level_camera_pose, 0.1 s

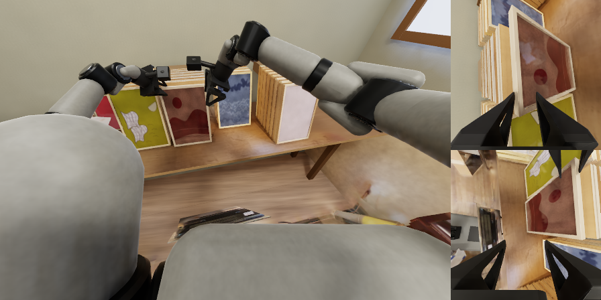R -63 241 514, -51 85 16, -13 -25 96, 71. L -257 259 610, 38 66 65, 7 67 -73, 38. Base. Camera 557, 0 71 70, 100 0 0
R484560378449585516487475596071 L436565402538566565507567427038 B500500500

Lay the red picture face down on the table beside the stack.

R483561378449585515487475596072 L437564396538566564507568427038
